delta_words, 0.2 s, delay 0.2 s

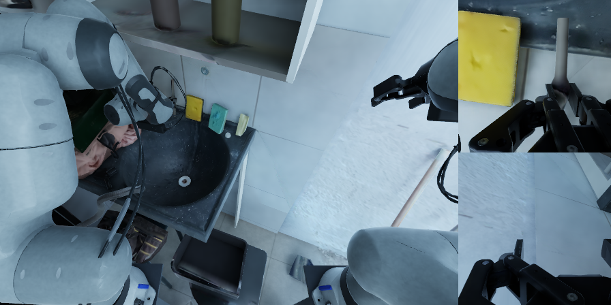R 395 347 437, -2 88 47, -100 -3 3, 88. L -238 657 827, 35 46 81, -93 10 35, 21. Camera 888, 2 78 63, 100 -2 0

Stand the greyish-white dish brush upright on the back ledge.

L right 0 tipaway 0 open 24
